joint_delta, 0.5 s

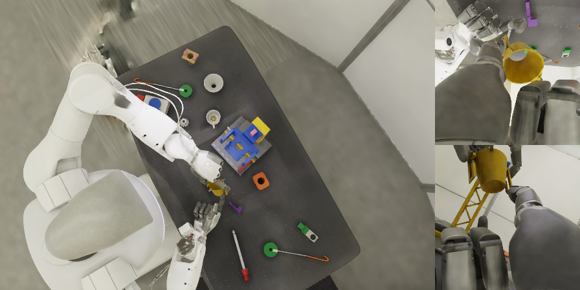R joints -4 -48 49 109 4 4 18, 366 -104 146, 51 56 65, -51 -42 75, 48, tips -52 -69 198, -50 -127 197, -23 -77 97, -4 -81 91, 15 -88 82. L joints 126 -24 -53 110 -73 -28 -5, 397 -49 205, 9 -40 -91, 70 -63 34, 67, tips -52 61 200, -52 142 199, -21 75 100, -1 76 94, 18 83 84. Camera 385 -87 1322, 8 14 -99, 87 -50 0

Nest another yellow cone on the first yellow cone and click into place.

R628351478586443253225454t509480493i508524493 L547594424447279510598457i500500500
